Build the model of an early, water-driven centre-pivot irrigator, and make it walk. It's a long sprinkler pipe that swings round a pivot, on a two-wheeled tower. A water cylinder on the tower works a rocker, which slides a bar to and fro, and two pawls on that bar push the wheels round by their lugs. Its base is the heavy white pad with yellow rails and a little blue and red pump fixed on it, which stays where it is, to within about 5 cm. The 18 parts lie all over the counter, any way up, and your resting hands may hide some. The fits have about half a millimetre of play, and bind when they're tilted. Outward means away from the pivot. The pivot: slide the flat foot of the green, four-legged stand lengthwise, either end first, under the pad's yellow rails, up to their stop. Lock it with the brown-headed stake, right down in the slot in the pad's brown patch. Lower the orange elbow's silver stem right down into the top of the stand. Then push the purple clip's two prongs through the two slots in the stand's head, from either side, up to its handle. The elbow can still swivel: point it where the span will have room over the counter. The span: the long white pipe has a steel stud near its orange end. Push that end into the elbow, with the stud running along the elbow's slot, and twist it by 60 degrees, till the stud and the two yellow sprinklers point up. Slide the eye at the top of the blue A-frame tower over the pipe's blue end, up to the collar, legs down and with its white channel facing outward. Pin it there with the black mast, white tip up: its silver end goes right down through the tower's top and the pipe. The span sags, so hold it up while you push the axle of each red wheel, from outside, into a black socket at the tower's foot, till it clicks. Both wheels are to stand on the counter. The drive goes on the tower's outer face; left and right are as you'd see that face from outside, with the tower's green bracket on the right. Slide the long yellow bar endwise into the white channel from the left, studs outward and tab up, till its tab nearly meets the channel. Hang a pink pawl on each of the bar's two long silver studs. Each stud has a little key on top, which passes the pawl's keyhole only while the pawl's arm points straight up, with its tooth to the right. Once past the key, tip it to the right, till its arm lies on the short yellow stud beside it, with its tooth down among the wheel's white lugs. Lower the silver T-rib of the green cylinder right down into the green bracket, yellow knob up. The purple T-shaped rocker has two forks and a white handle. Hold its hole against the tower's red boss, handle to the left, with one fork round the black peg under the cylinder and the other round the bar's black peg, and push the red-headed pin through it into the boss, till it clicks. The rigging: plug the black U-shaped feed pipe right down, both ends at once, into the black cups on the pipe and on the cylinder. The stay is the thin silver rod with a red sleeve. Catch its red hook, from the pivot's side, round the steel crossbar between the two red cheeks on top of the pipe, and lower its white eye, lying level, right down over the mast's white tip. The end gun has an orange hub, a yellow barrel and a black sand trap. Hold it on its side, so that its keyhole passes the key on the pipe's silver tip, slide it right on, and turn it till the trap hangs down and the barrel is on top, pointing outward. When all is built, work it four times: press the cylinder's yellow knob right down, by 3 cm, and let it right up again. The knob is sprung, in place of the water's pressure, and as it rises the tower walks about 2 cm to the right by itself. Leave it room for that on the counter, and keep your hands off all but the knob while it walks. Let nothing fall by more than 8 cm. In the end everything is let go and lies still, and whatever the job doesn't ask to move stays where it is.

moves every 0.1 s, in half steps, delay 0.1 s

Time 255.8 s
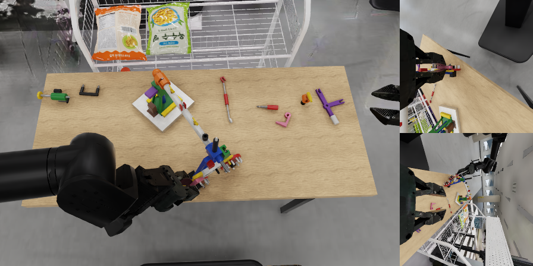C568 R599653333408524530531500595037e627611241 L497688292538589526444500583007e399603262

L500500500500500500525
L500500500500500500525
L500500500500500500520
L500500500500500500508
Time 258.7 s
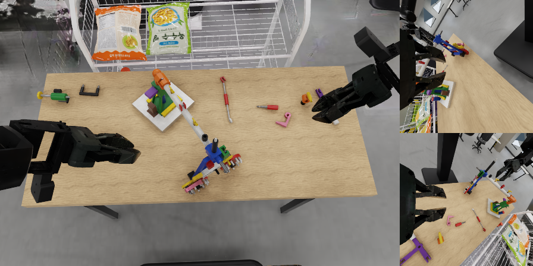C568 R575677335436575485522537590027e615605263 L463676311565572523436535569031e379595234

R484518497499496486500 L459496522501494490500e497510486
R488518501499496488500 L459494522501494490500
R494530506499496480500 L452486529501494484500
R486534507499494476500 L432490538499490484500
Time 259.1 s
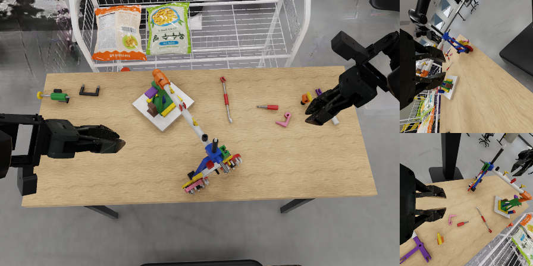C568 R572682335447583483524534591027e613604265 L453674317571566526438541566031e379596231

R490520503499498486500 L459494522498494492500
R487512511503498486500 L459494522500494492500
R487512521507498478500 L450486527501494484500
R473512525507496478500 L434488534501492484500
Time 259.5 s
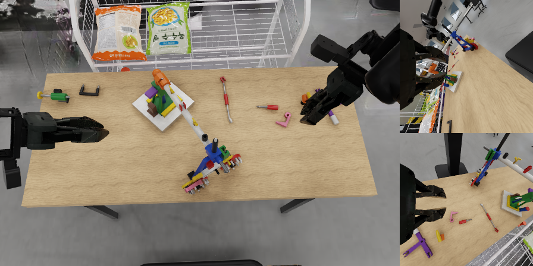C568 R570687338462591483528529592027e608604269 L441671324576557530439548563031e378596231

R485508513503498488500 L461494520501494490500
R487508511505498486500 L461494520502496492500
R489510521509500478500 L449486523507498486500
R473508523511496479500 L432486530509496484500
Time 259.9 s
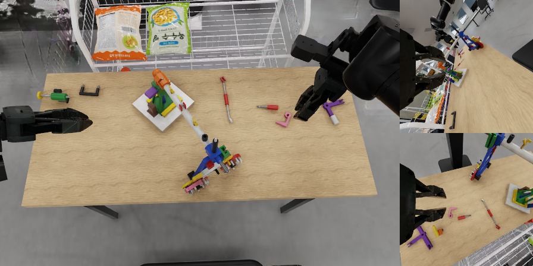C568 R568689342474596488530520593027e604603273 L432668329581549534442552563031e379598232

R485504513507498488500 L459496516504496492500
R494516504505498488500 L459492510504496492500
R502532502509500478500 L447478511507498484500
R492540498509498476500 L429480516509496484500
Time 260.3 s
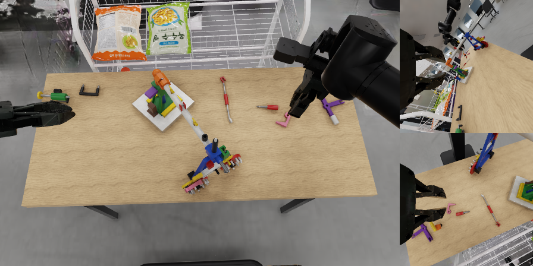C568 R566691345486599494531510594027e600604275 L422664332584539537446554565031e380599234

R494542494505498482500 L438476501511500489500
R498540494503498488500 L447474487512502493500
R500534494503498490500 L457476486510502495500
R500528494502500492500 L465480486508502496500
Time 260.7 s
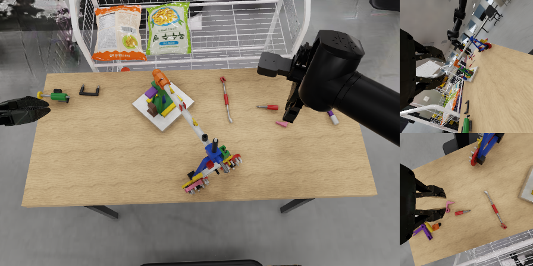C568 R565698346497600499531502595027e597606277 L412659332587530539451553569031e381601235

R500518496 L480488493
R500510496 L486490491504500498500
R500504498 L489488487
R500504498 L487488487504502498500
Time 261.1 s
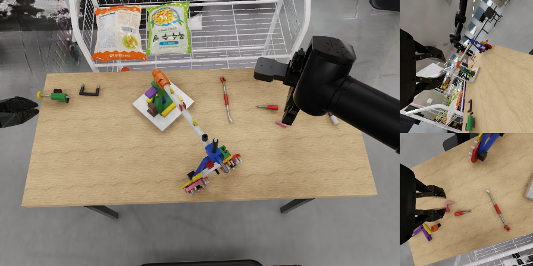C568 R565701345500600500531500595027e595607277 L406656329588526539453551572031e380601234

R500504498 L493490490504504496500
R500504498 L490492491
R500504498 L492492494502500498500
R500504498 L492490492504500498500
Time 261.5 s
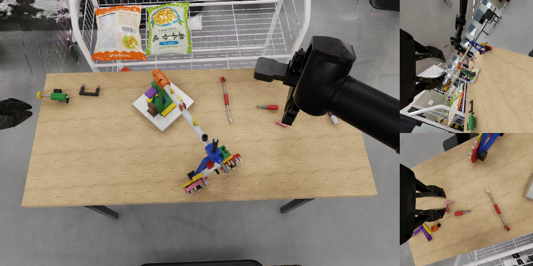C568 R565701345500600500531500595027e595608277 L404654327589524538455550574031e380601233

R500504498 L494492492
L498496494
hold
hold
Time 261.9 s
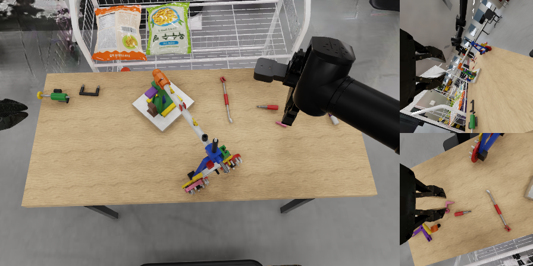C568 R565701345500600500531500595027e595608277 L403653326589523539455549575031e380601232

hold
R498520498
R498540498
R498544496
R500534500
R500526502
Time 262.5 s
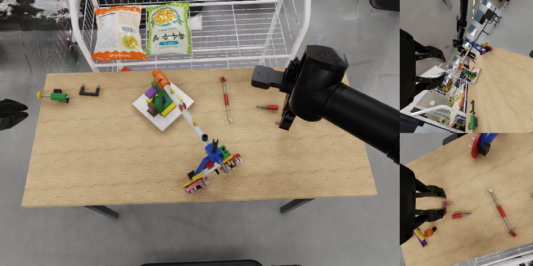C568 R565709345500600500530500595027e593611277 L403653326589523538455549575031e380601232

R500522500
R500510502500500500473
R498502502500500500473
R498500498500500500483
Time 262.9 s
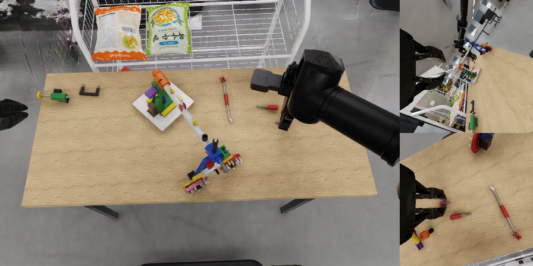C568 R565712345501600500530500595013e592613277 L403653326589523538455549575031e380601232

R498502496500500500493
R498502496500500500493
R500500498498502500493
R500492498
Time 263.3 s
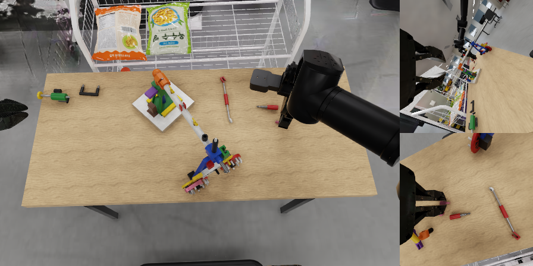C568 R565712345501600500530499595007e592613277 L403653326589523538455549575031e380601232

R500484498
R500468500
R500456502
R500470504
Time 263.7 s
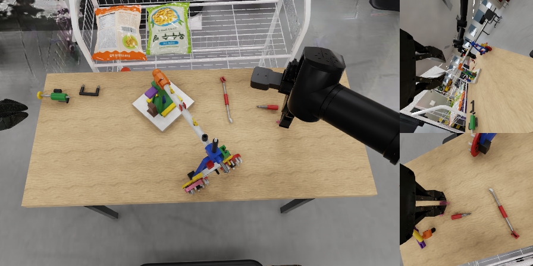C568 R565709344501600499531501595007e592612277 L403653326589523538455549575031e380601232

R498488502
hold
hold
hold
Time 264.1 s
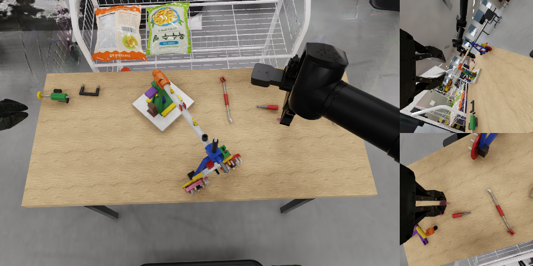C568 R565706345501600499531500595007e594610277 L403653326589523538455549575031e380601232

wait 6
R500478500499506510493
R500458500499514518493
R498450502501520524493
R486456493500522530493
R485470481498524530493
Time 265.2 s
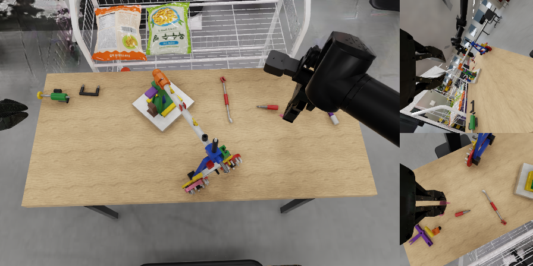C568 R564698344486599499541507591007e600608274 L403653326589523538455549575031e380601232

R482478471498524528493
R476484467498522528493
R478488465498522530493
R478492463498524530493
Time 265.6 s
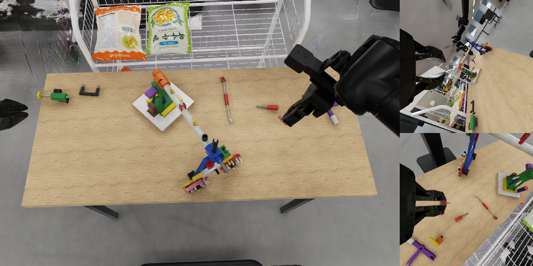C568 R560693338465594502554518582007e609610266 L403653326589523538455549575031e380601232

R480494463498524528493
R476494463498522528493
R478494463498524530493
R480494463498524530493
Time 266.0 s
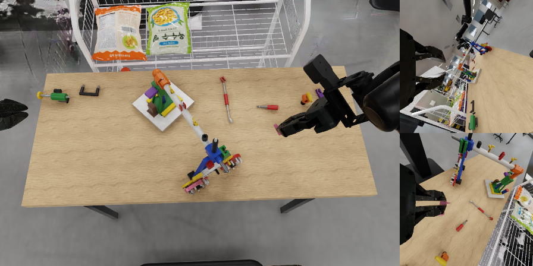C568 R555691330446584509562532571007e617615255 L403653326589523538455549575031e380601232

R482496463498524528493e526528433
R480498463498524528493e524526431
R480498461496522528493
R482500463496522528493
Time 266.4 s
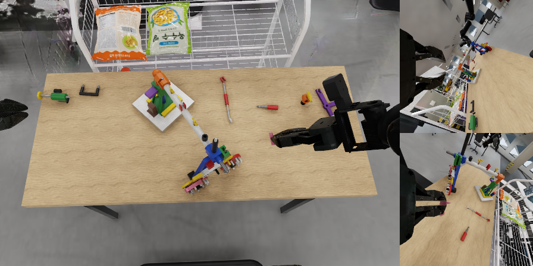C568 R550689322432571519565547559007e623620241 L403653326589523538455549575031e380601232

R480498463498524528493
R482502459498524528493
R482502459498524528493
R482504459496524528493
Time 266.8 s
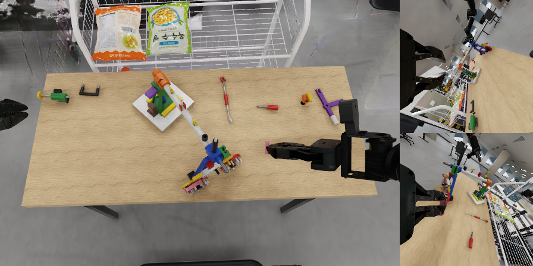C568 R545688315422555531563562547007e628619227 L403653326589523538455549575031e380601232

R480502459496524528493
R480500459496524528493
R478500457496522528493
R478500459496522528493
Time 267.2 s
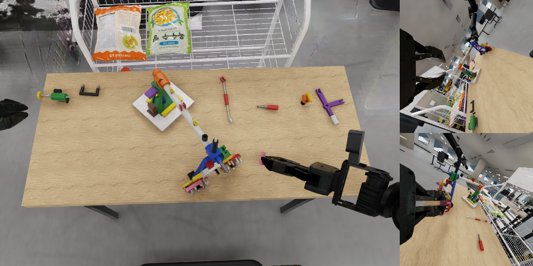C568 R541687308419538544555575535007e630617216 L403653326589523538455549575031e380601232

R476498461496524530493
R476498461496524530493
R478498463496524530493
R476498465496524530493
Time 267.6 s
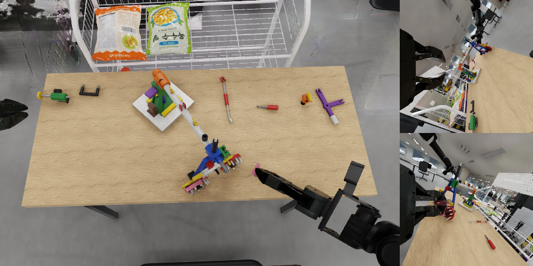C568 R536686301421522558543587526007e628622206 L403653326589523538455549575031e380601232

R474500462496524530493e458546428
R470498466496524528493e450548429
R469496476496526528493
R470496498498524528493
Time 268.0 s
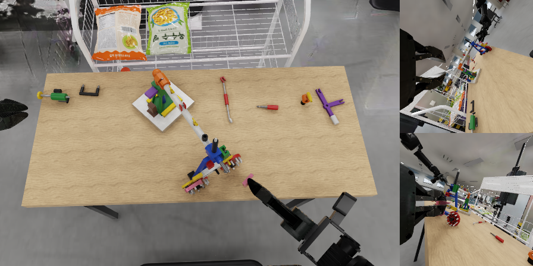C568 R530684294430507571527595518007e619631193 L403653326589523538455549575031e380601232

R475500513497520526493
R487502519499516516493
R491502518500510508493
R493502516500506506493
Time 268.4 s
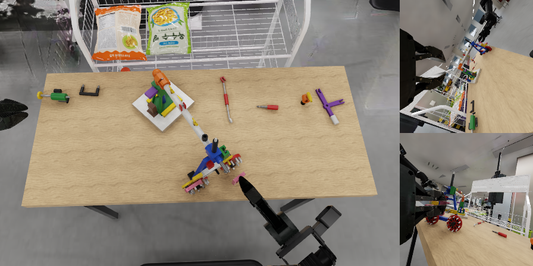C568 R525683296439497579513598514007e609640187 L403653326589523538455549575031e380601232

R495500516
R493502514500504502493
R493504514498504504493
R493504512
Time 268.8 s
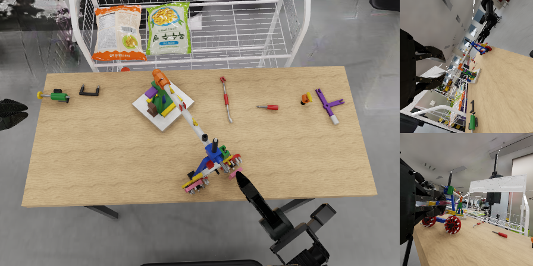C568 R524683299441495581511599514007e606642187 L403653326589523538455549575031e380601232

R495502512500502502493
R498502506
R498504500
R500504500
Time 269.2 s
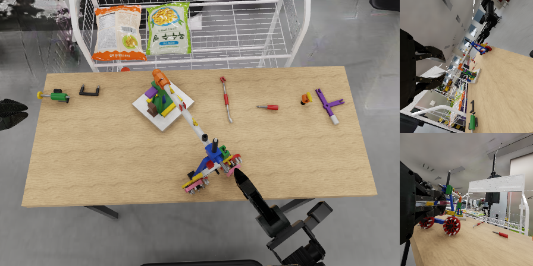C568 R523683301442494582509599513007e604644188 L403653326589523538455549575031e380601232

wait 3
R498504502498502498493
R494504504
R494498506
R496498508
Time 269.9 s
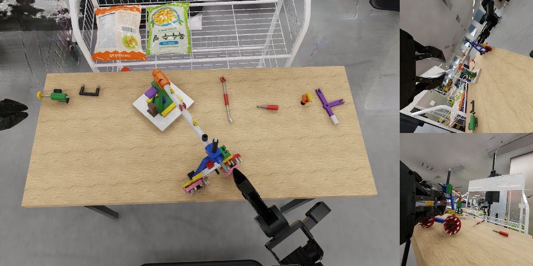C568 R522684301443496582510599512007e604645188 L403653326589523538455549575031e380601232

R498500508
R496502506
R496502506
R496500506
